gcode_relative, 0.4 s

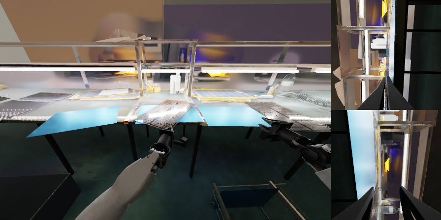R 625 -456 72, 99 16 0, 0 0 100, 40. L 638 32 21, 95 -30 0, 0 0 -100, 2. Base. Camera 147 60 382, 89 0 -45, 1 -100 0

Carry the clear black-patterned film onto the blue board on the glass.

T1 G91 G1 X0.0 Y0.0 Z0.0 A0.0 B0.0 C0.0 S40.3
T2 G91 G1 X-0.2 Y1.4 Z-16.1 A-0.2 B0.1 C0.0 S0.0
